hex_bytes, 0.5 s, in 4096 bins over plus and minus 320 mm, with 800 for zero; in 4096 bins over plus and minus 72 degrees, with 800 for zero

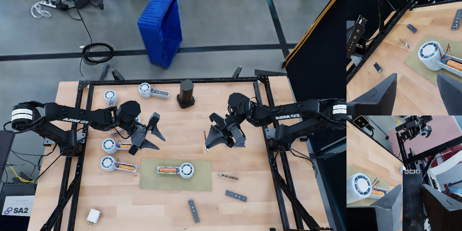R 132 840 271, -73 17 -66, -40 -89 21, 20. L -58 877 286, 82 41 -40, -57 56 -60, 40. Camera 1035, 0 91 42, 100 0 0

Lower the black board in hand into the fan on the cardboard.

6859FF93171A7FD5C0F207EF7377BD95A915B6F7ED
